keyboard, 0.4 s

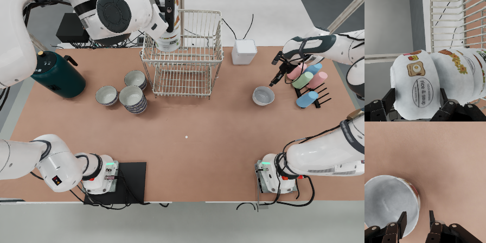R 609 829 594, -14 98 -15, 60 20 77, 39. L -96 358 638, 15 45 88, -8 89 -44, 73. Camera 936, -1 93 36, 100 2 0

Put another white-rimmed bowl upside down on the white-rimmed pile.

L> x40
